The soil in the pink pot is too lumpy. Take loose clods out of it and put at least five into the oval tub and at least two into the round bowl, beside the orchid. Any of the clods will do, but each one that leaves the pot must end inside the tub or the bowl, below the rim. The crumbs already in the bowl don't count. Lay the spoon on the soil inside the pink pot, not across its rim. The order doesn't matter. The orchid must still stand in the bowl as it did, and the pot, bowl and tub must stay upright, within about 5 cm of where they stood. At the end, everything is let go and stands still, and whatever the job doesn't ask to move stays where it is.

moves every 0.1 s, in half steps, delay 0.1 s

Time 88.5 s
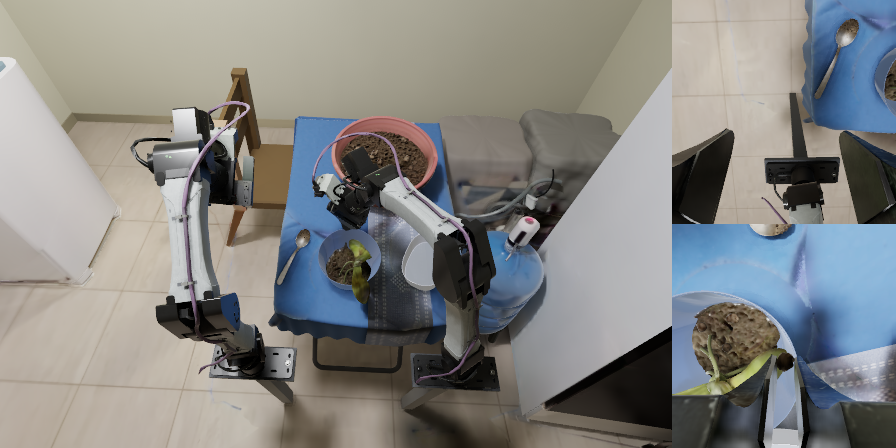C559 R500718376450585513528502596014 L437670366504588548600499493087

R423532419513470513490
R444532439511484513490
R459532454509494511490
R475522472507498509490
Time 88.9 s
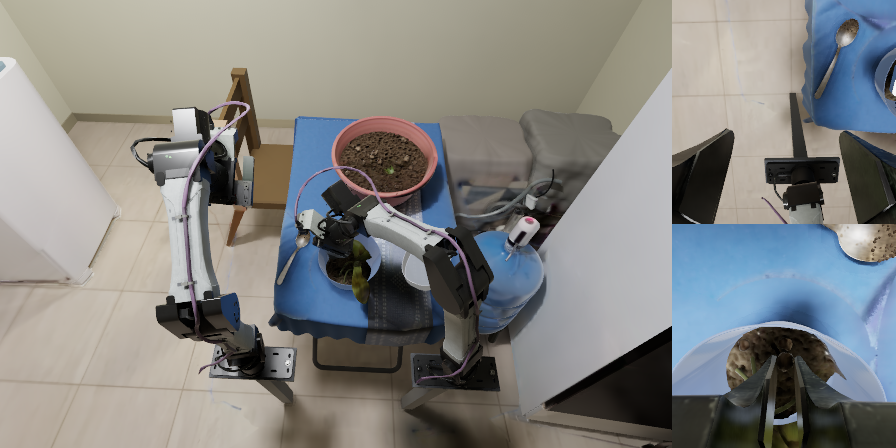C559 R491730361448585503511503599014 L437670366504588548600499493087

R486516483507498507490
R499510494508500501490
R512512497506500495490
R510504497506500495490
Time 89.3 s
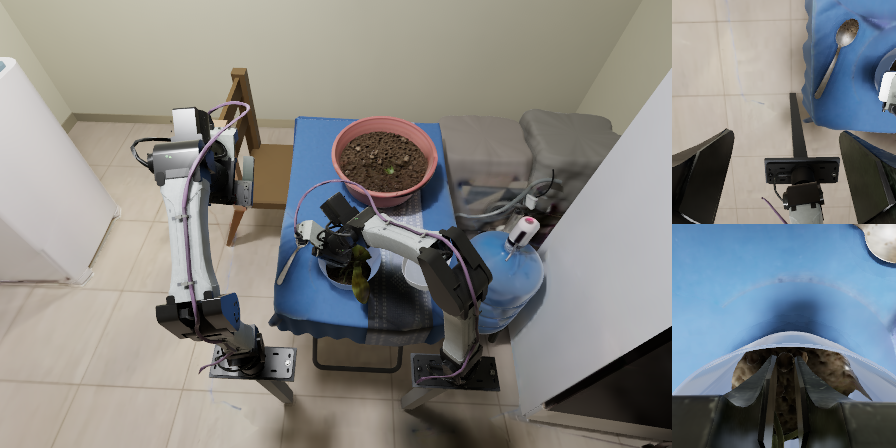C559 R491735359448585504511502599014 L437670366504588548600499493087

R506498495
R505498493
R503498494
R503498492
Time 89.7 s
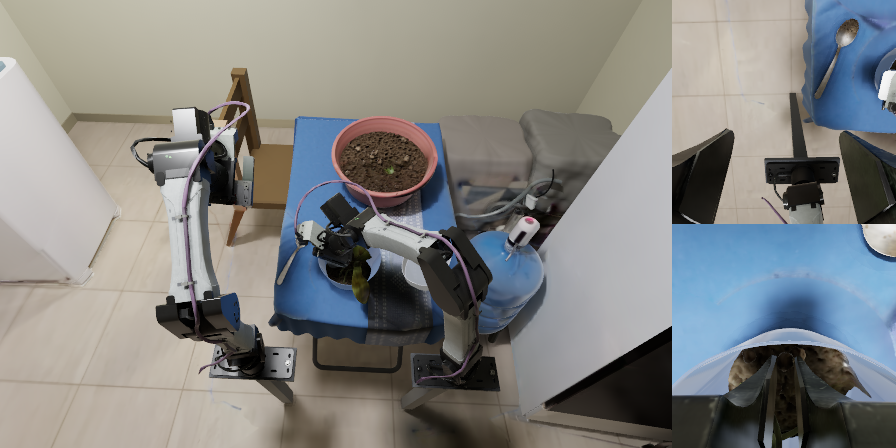C559 R491736359449586505511501599014 L437670366504588548600499493087

R501496494
R501494494
R498490496
R496488498
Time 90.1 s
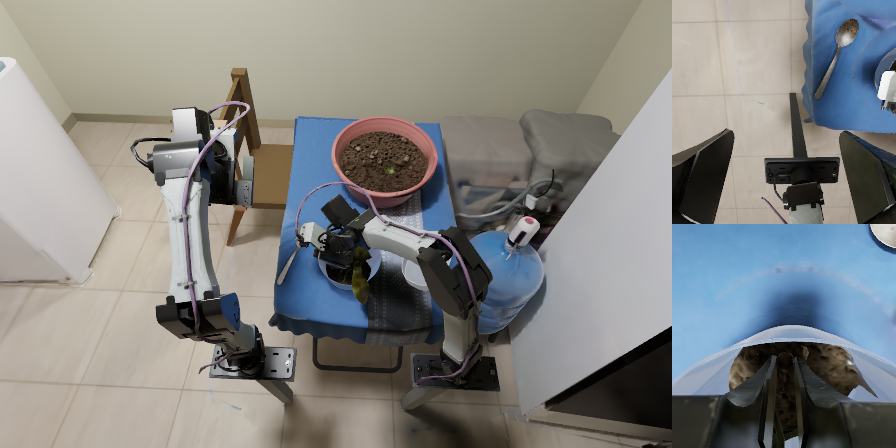C559 R492737359450587504512502599014 L437670366504588548600499493087

R494488499
R496490500
R498494502
hold
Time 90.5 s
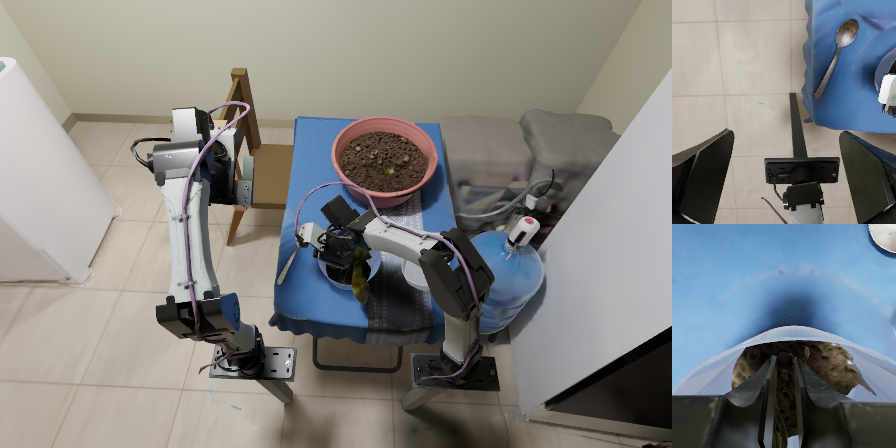C559 R492736358449586505511500599014 L437670366504588548600499493087

hold
hold
R500500500500500500518
R500498500500500500518
R500490500500500500515
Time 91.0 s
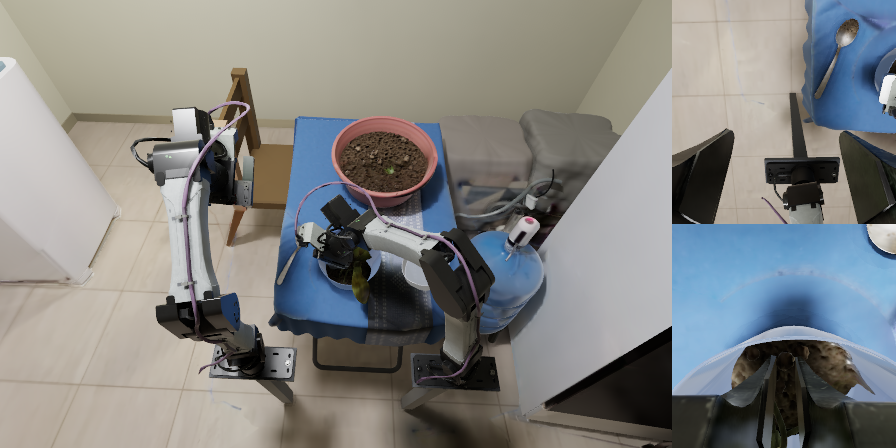C559 R492735358449586505511500599023 L437670366504588548600499493087

R500480500
R506460499
R512440499496500496500
R527416513494516497500
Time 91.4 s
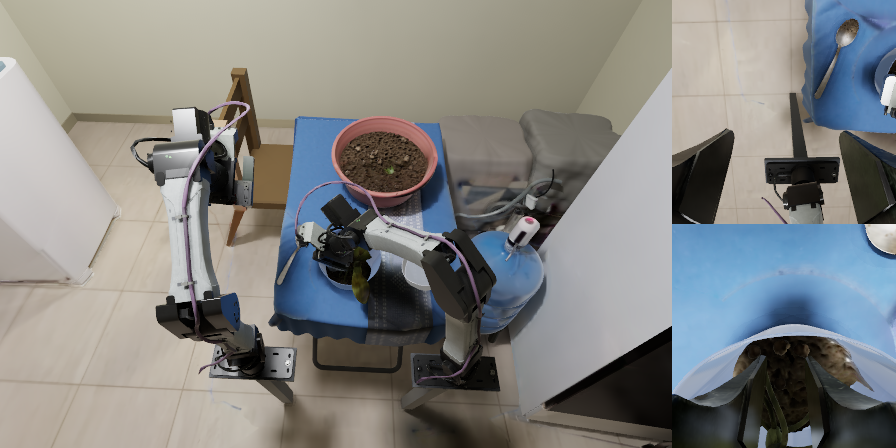C559 R492733358449586506511500599031 L437670366504588548600499493087

R543404528491532495500
R568404553491560495500
R586410578490584497500
R596424597494600501500
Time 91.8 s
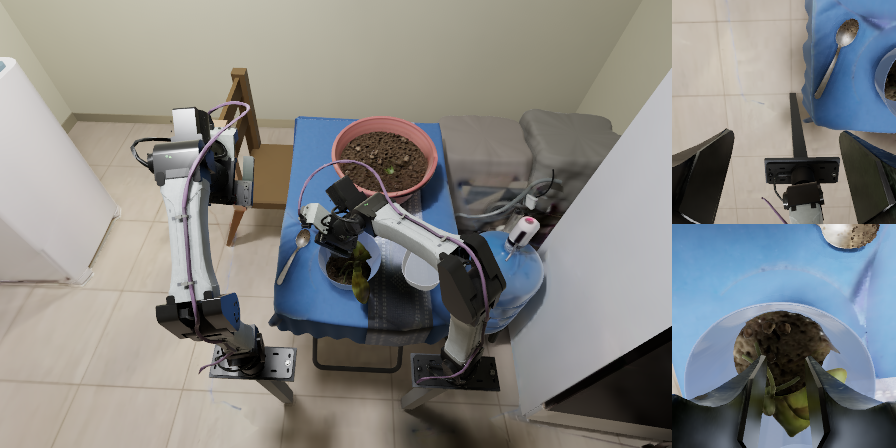C559 R496719364449585513524499597031 L437670366504588548600499493087

R597432603496608504500
R598442609501614506500
R598444613505618508500
R604454614507620507500
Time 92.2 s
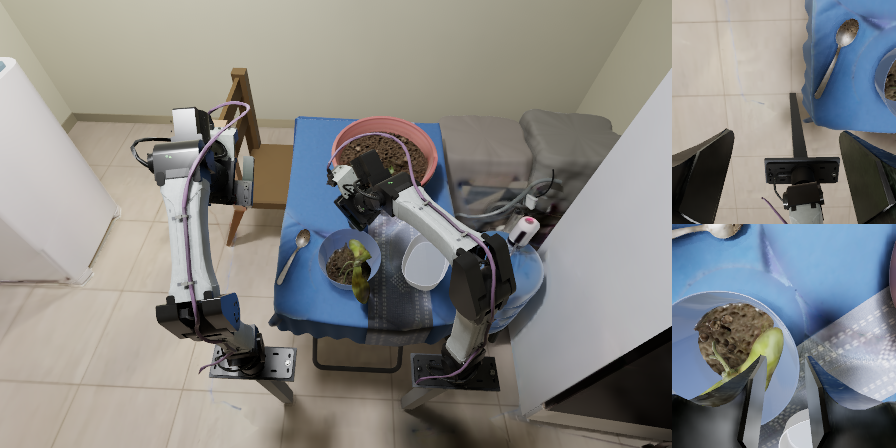C559 R510709381460584538568499574031 L437670366504588548600499493087

R610466613509622505500
R612486609506618501500
R615508605502616498500
R614518617502606500500
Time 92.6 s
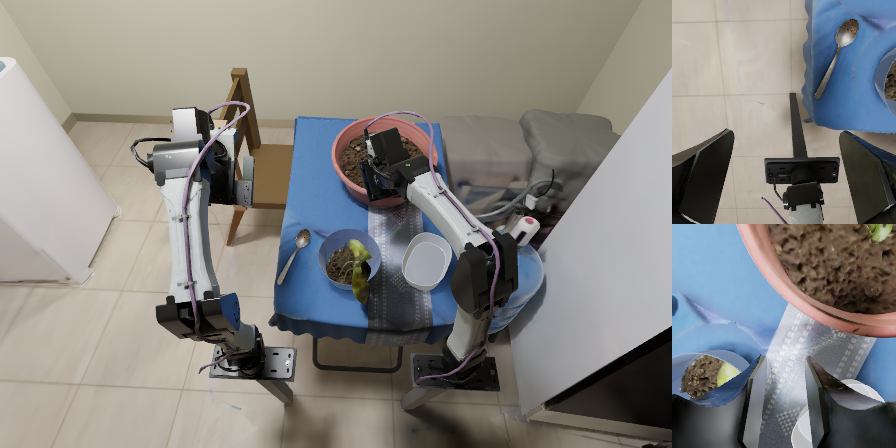C559 R523700395481579558594498534031 L437670366504588548600499493087

R616518631508600501500
R614500671525584508500
R611488702539568512500
R607518666527540505500
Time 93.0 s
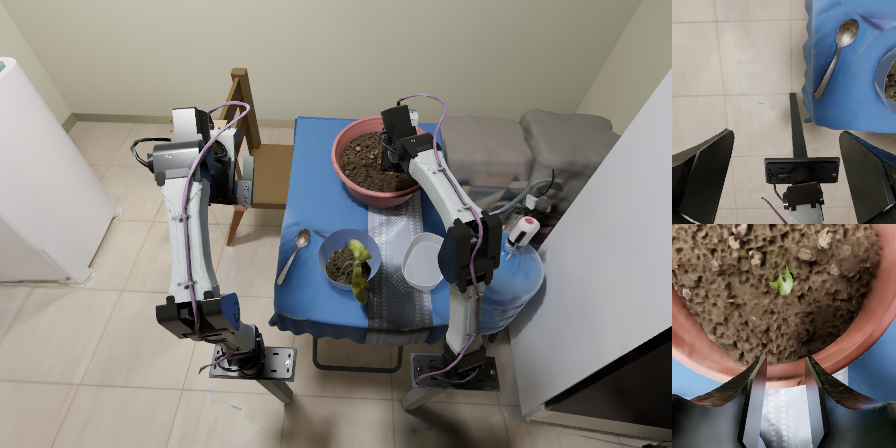C559 R540699420510573568599500485031 L437670366504588548600499493087

R601548626510518499500
R577580567492508497500
R552592535486504497500
R523598512482500498500
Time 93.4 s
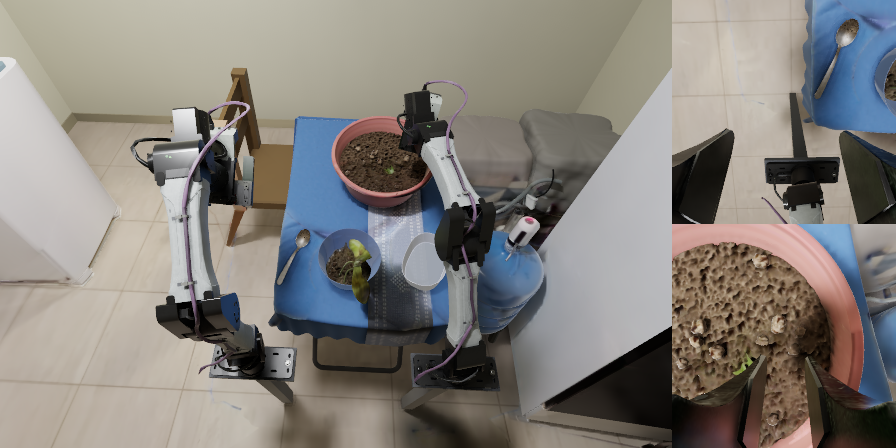C559 R555703438520568571596502471031 L437670366504588548600499493087

R511598509482498500500
R507600509482498500500
R507602507482500500500
R509592507484500500500
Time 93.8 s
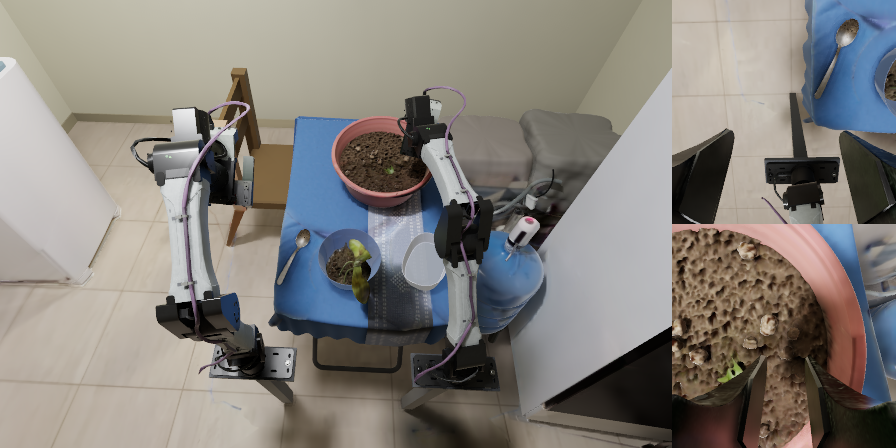C559 R556709438520571567596500472031 L437670366504588548600499493087

R509578507486500499500
R509568507488500501500
R509564505488500501500
R502562502488500501500
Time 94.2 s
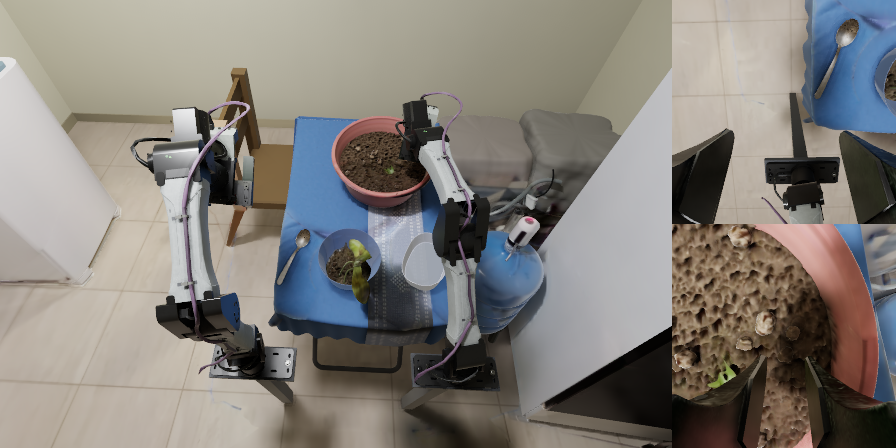C559 R556714438520574565596499472031 L437670366504588548600499493087

R498562496486500503500
R498560496486500503500
R498560496486500501500
R500560498486502501500
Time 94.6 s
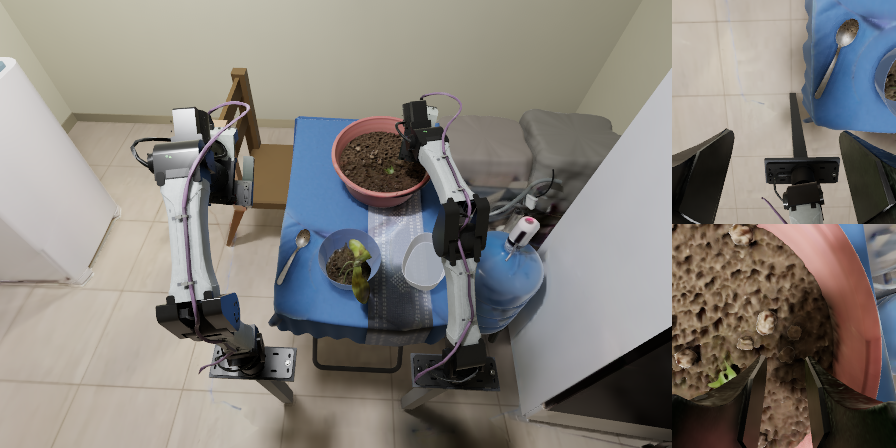C559 R556715438520574565596499472031 L437670366504588548600499493087

R502560498486502501500
R504556498488502501500
R504548498490502501500
R502538498492502503500
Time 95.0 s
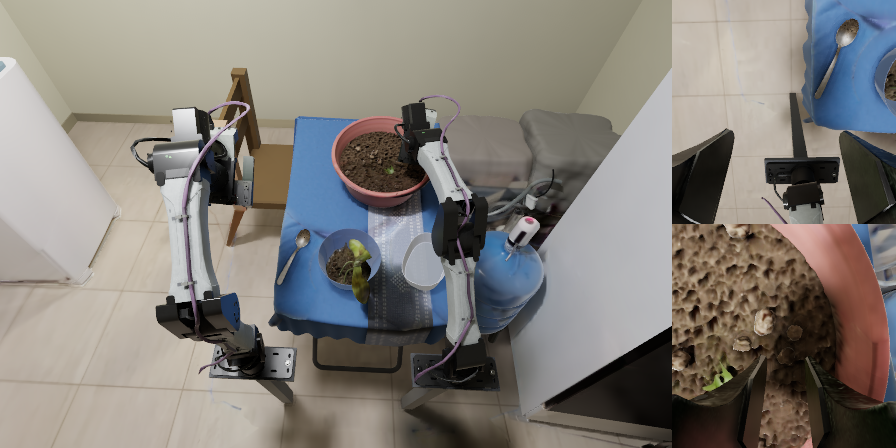C559 R556718437520575563596498472031 L437670366504588548600499493087

R500526498494502503500
R500512498
hold
R502494502
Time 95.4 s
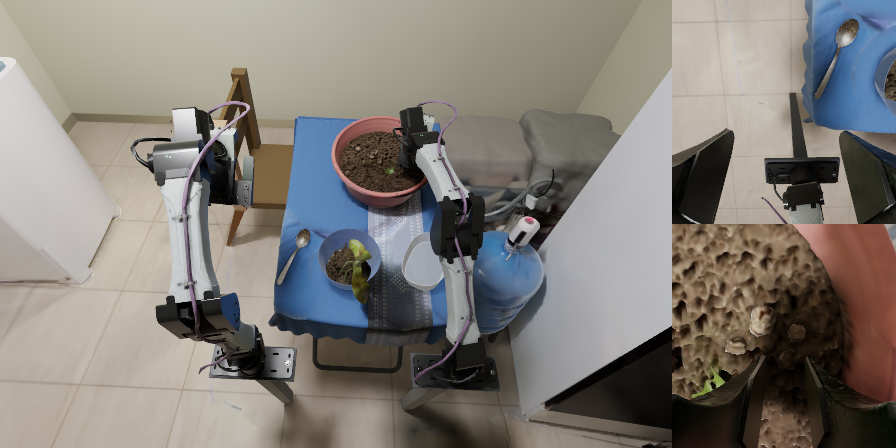C559 R555723437520578560596497473031 L437670366504588548600499493087

R502494502
R502494502
R502494502
R502496502
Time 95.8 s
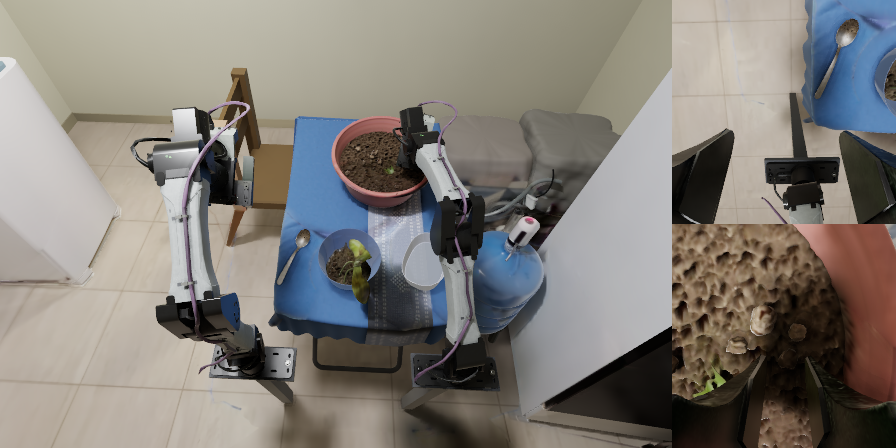C559 R555723437519578560596498472031 L437670366504588548600499493087

R502496502
R502496502
R502496502
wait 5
R500500500500498500469
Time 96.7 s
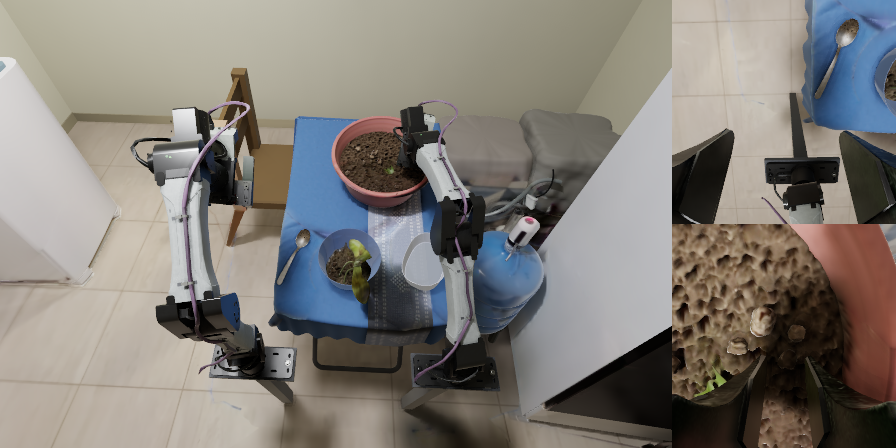C559 R555722437519578560596498471031 L437670366504588548600499493087

R500500500500498500469
R500500500500500500484
R500500500500500500487
R500488500500498500487
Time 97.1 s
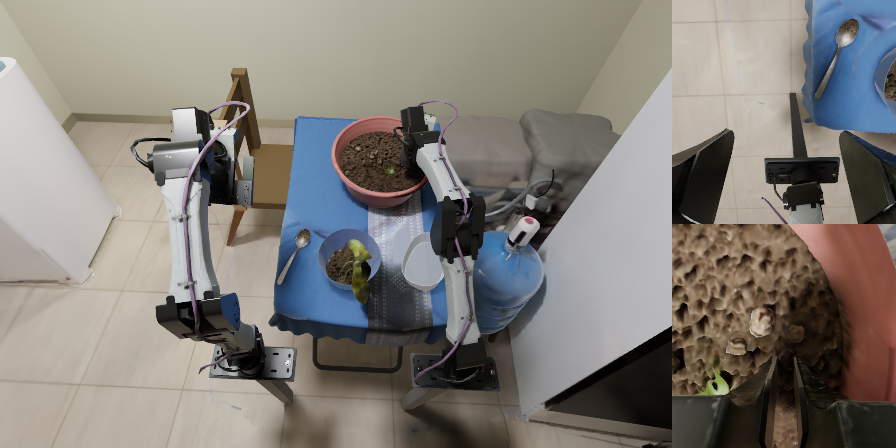C559 R556722437519578560596498471013 L437670366504588548600499493087

R500476500500498498487
R501452490
R502438476496498498490
R502430445492490499490
R502412421494482501490
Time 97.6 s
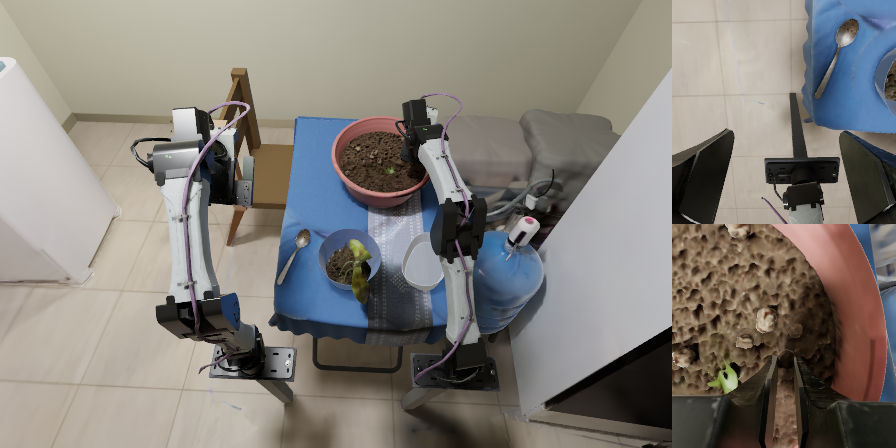C559 R556715437519577561596499472013 L437670366504588548600499493087

R503408389500474500490
R505394371510468501490
R508416362516466502490
R507444371518466502490
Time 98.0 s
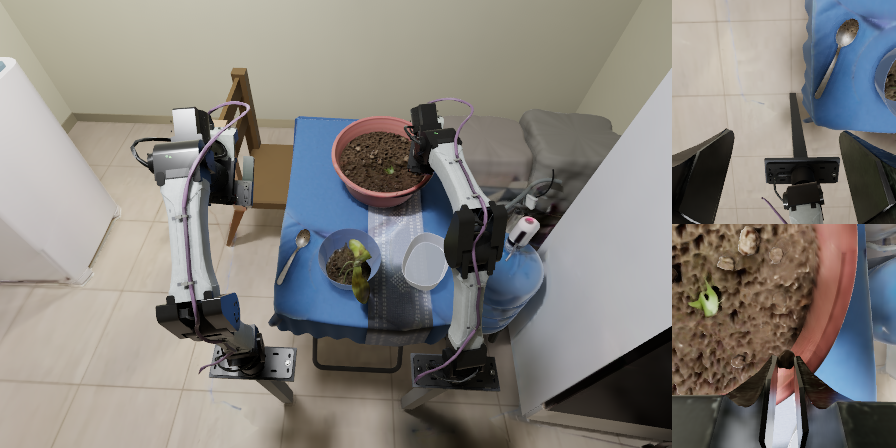C559 R557708417512582556598498481013 L437670366504588548600499493087

R505492375516468500490
R504522381512468501490
R501550395514472501490
R503562409516474500490
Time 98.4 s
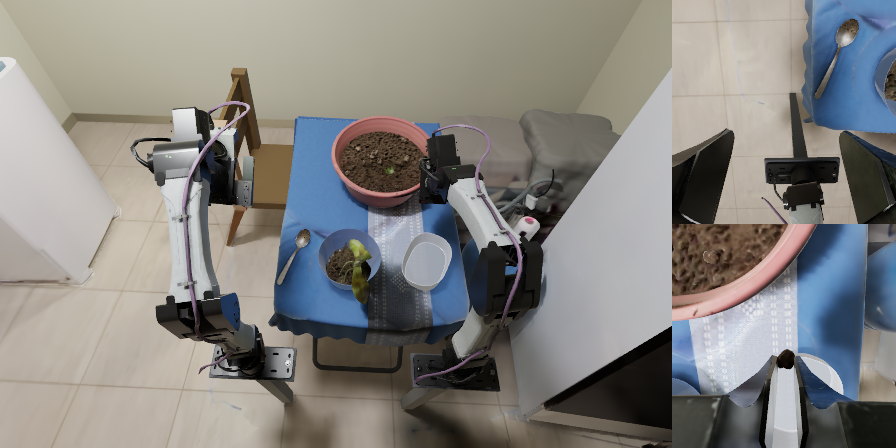C559 R559710392504582557600499494013 L437670366504588548600499493087

R501572436518482500490
R502576458518486500490
R500570482518492500490
R499564494516494500490
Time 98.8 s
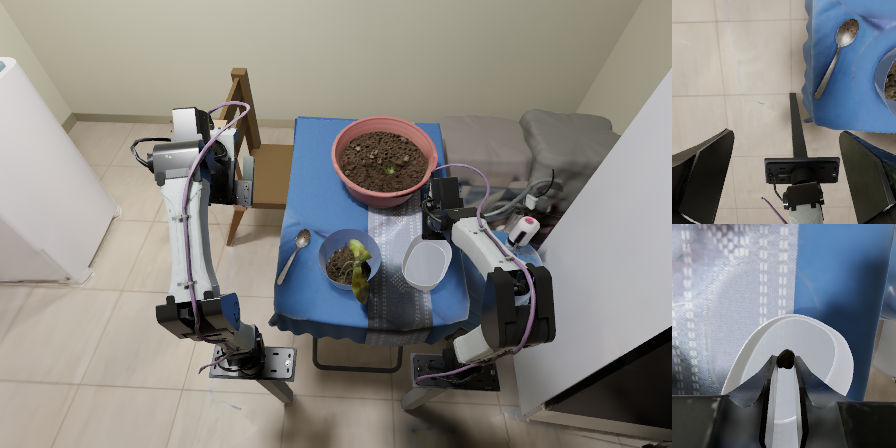C559 R561727377501584555600499500013 L437670366504588548600499493087

R498544502514496501490
R496538504512496501490
R498536496504496500490
R498540484496496498490
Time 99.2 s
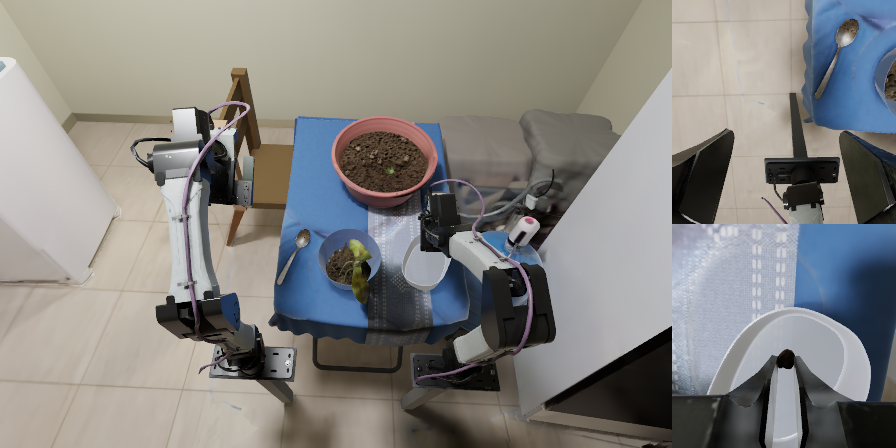C559 R561735374501583556600499500013 L437670366504588548600499493087

R497528486
R497518490
R497512494
R495510494
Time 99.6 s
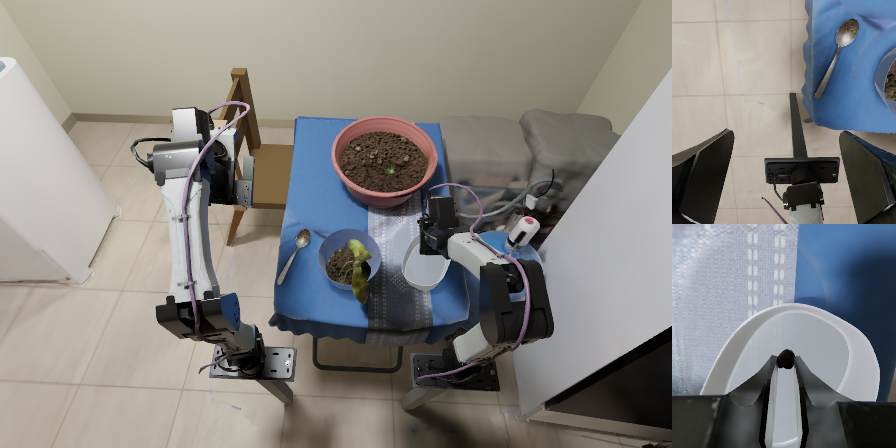C559 R561738373501584554600499500013 L437670366504588548600499493087

R497510492
R497510492
R497508494
R496502498
R496498502
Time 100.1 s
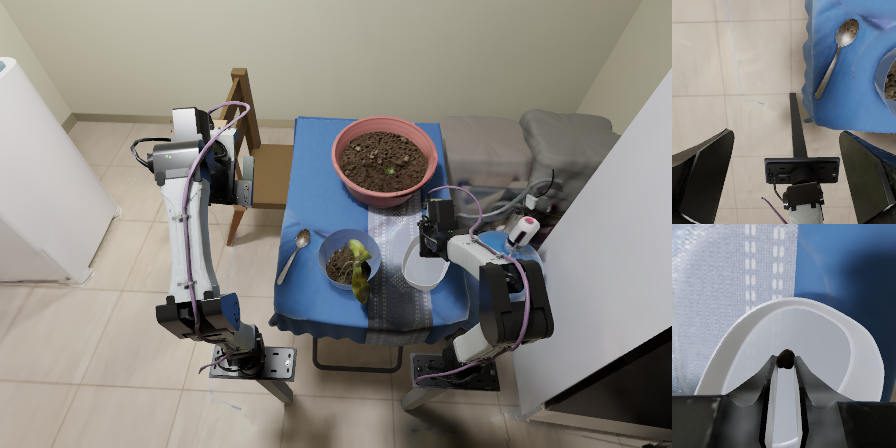C559 R562740372501584554600498501013 L437670366504588548600499493087

hold
hold
hold
hold
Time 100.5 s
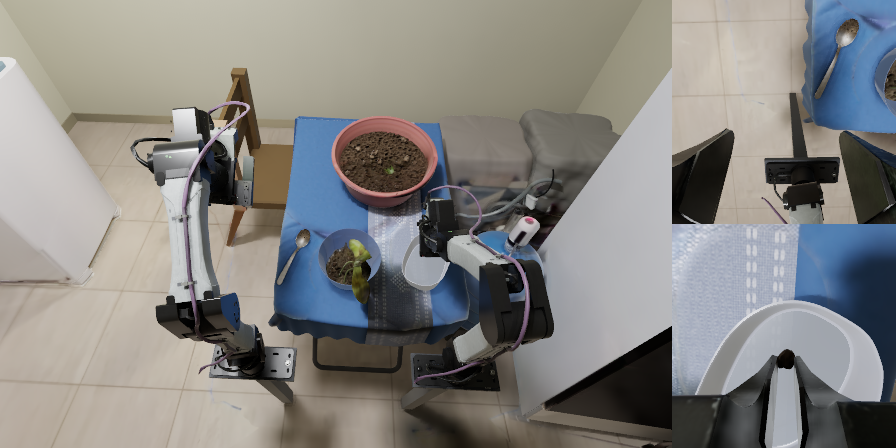C559 R562740373501584555600498501013 L437670366504588548600499493087

R500498500500500500514
R500496500500502500514
R500488500500502500512
R500478500
R501458494496500500500
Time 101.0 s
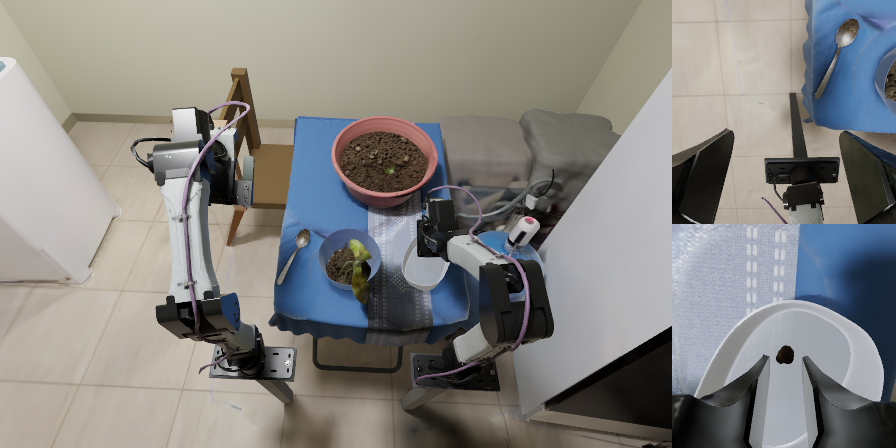C559 R562740373501584555600498502026 L437670366504588548600499493087

R501436488494500499500
R497406488488494499500
R492388485482490498500
R481380492476484498500
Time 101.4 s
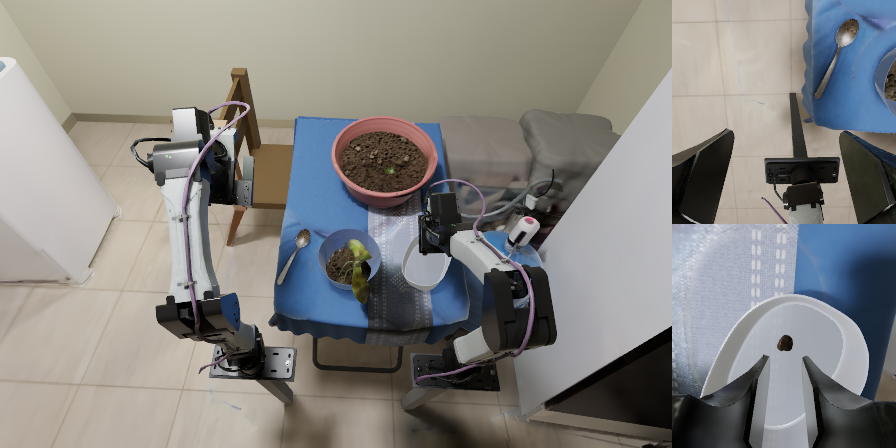C559 R561731373500585553600498503026 L437670366504588548600499493087

R473382495470478499500
R462394524472478499500
R455416547472478499500
R451448567472480497500
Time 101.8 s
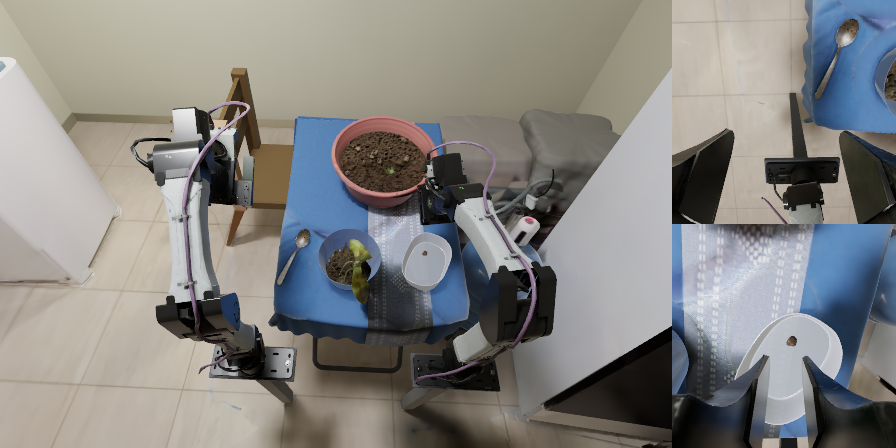C559 R557709382495586551599499511026 L437670366504588548600499493087

R448464580474480497500
R444488598482482498500
R441508609486486499500
R446534600494490499500
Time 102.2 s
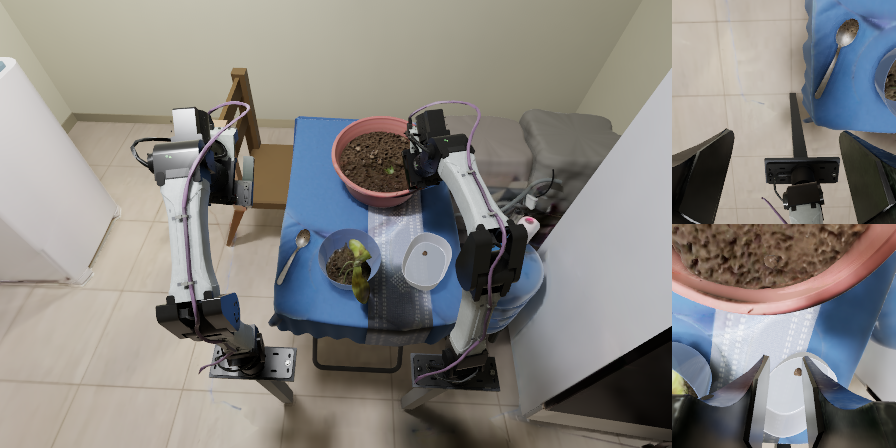C559 R549702403491588547598499520026 L437670366504588548600499493087

R453550593498494500500
R466558560500496500500
R475554547504498502500
R492548517500502500500
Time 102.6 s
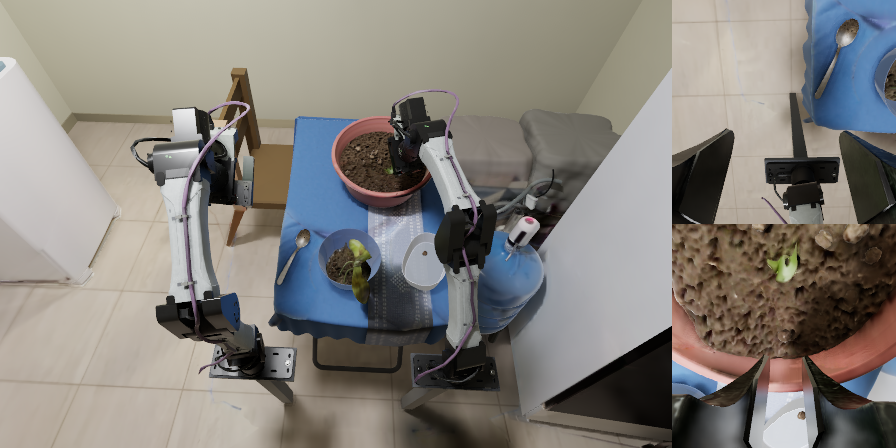C559 R542709418490587547597499523026 L437670366504588548600499493087

R502548502494504497500
R504536496494504497500
R502520500
R500516500
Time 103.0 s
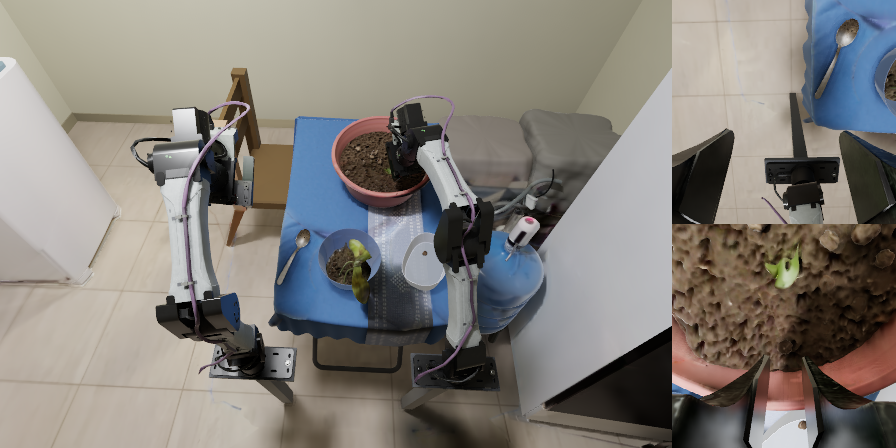C559 R542714419490588546597499523026 L437670366504588548600499493087

R500510500
R498510500
R500510500
R500510500
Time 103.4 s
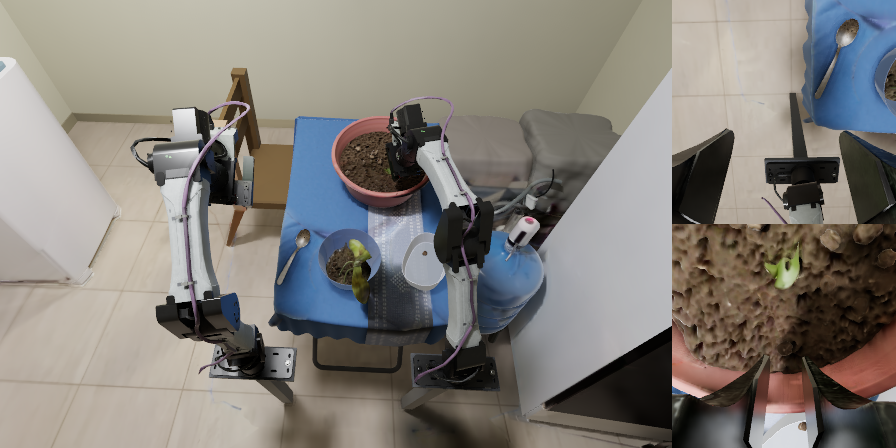C559 R542715419490588546597499523026 L437670366504588548600499493087

R500510500
R500510500
R500508500
R500508500
R500508500
R500506500
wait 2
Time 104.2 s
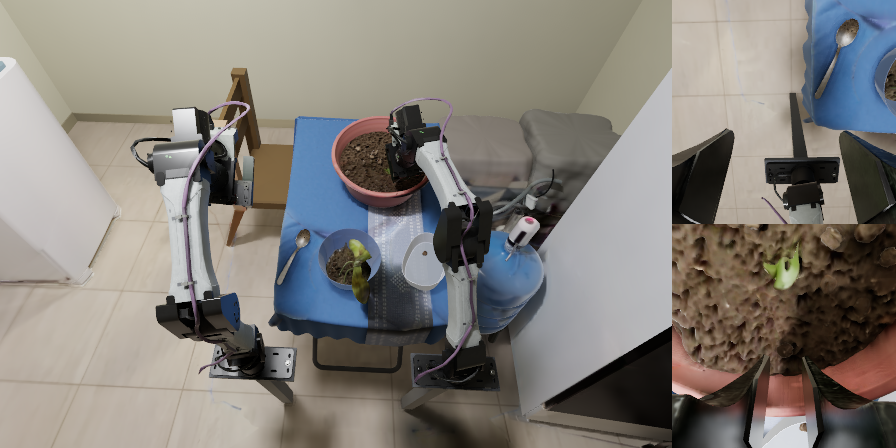C559 R542716419491588546598499522026 L437670366504588548600499493087

R500510500496500498500
R500522500494500499500
R500528500494500499500
R500520500494500499500
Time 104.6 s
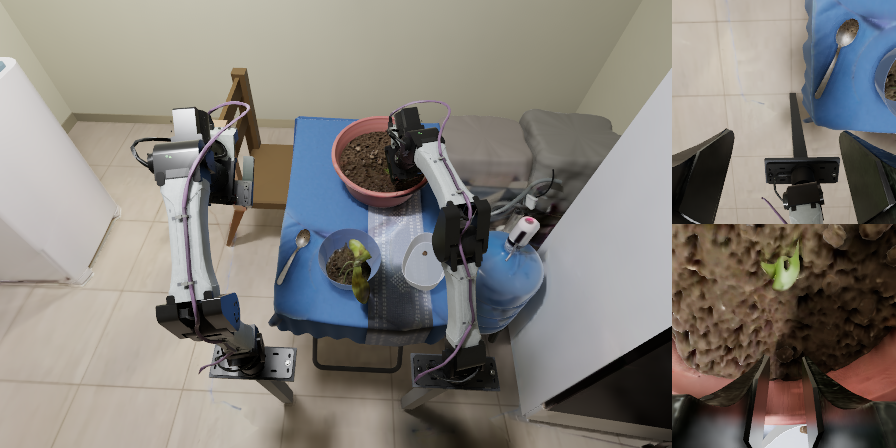C559 R542719419491590543598499522026 L437670366504588548600499493087

R500508500
R500506500
R500500500
R500500500
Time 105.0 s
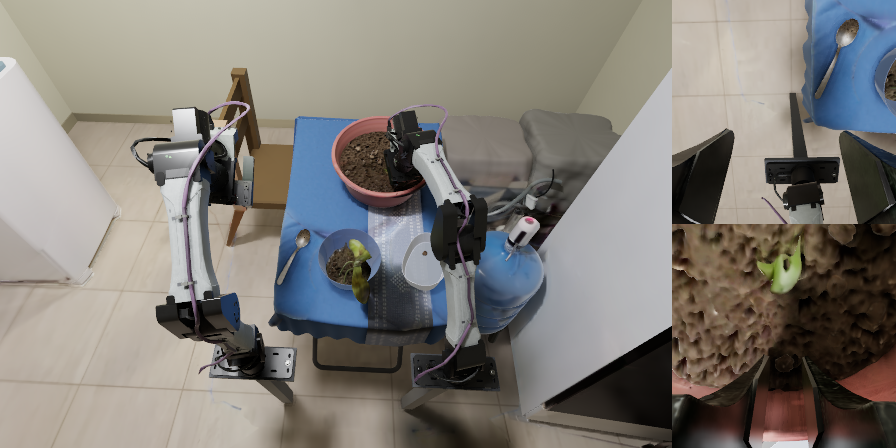C559 R542722419492591541598499522026 L437670366504588548600499493087

hold
hold
hold
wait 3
R500498498498500500473
